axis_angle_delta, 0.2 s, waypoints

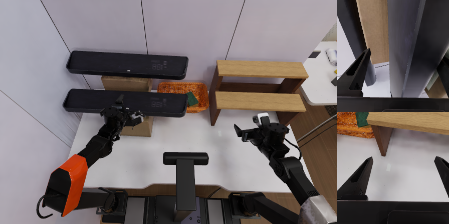R 280 -282 219, 87 15 -48, 17 -99 -1, 92. L 369 261 222, 94 -1 -33, -33 -2 -94, 92. Camera -111 40 901, 55 2 -84, 2 -100 -1

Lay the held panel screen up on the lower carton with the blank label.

right position: -0.3 -0.1 0.5; rotation: 0.05 -1.00 0.08 1.0; gripper: 9.4
left position: -0.4 -0.2 0.9; rotation: 0.31 -0.80 -0.52 1.8; gripper: 9.4
